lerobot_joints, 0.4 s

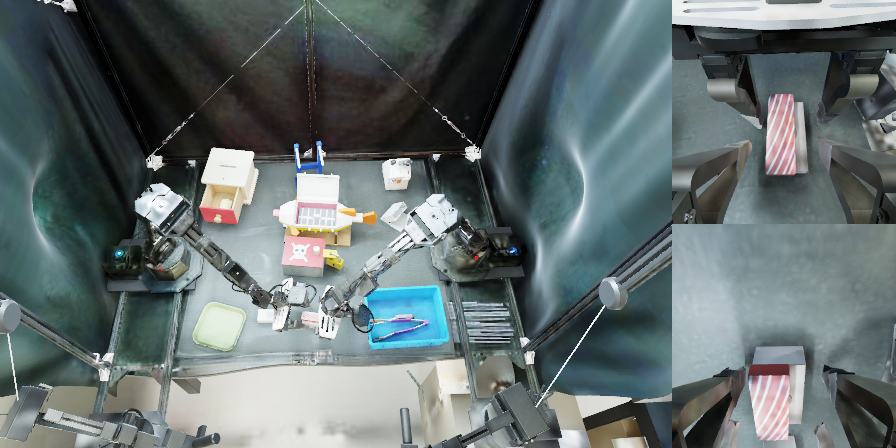R joints 28 30 -1 -9 50 -136, -213 -6 19, 2 21 -98, -98 18 1, 58. L joints -31 16 33 100 15 -115, -199 33 40, -13 -71 -69, -98 18 0, 58. Camera -690 -14 1340, 53 -3 -85, -4 -100 1
{"right_j1.pos": 27.8, "right_j2.pos": 29.6, "right_j3.pos": -1.1, "right_j4.pos": -9.3, "right_j5.pos": 50.4, "right_j6.pos": -135.8, "right_grip.pos": 94, "left_j1.pos": -31.2, "left_j2.pos": 16.2, "left_j3.pos": 32.9, "left_j4.pos": 99.9, "left_j5.pos": 14.6, "left_j6.pos": -115.3, "left_grip.pos": 94}

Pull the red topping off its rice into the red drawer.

{"right_j1.pos": 27.3, "right_j2.pos": 30.4, "right_j3.pos": -0.9, "right_j4.pos": -9.1, "right_j5.pos": 50.5, "right_j6.pos": -135.8, "right_grip.pos": 95, "left_j1.pos": -31.2, "left_j2.pos": 16.2, "left_j3.pos": 32.9, "left_j4.pos": 100.0, "left_j5.pos": 14.7, "left_j6.pos": -115.3, "left_grip.pos": 95}
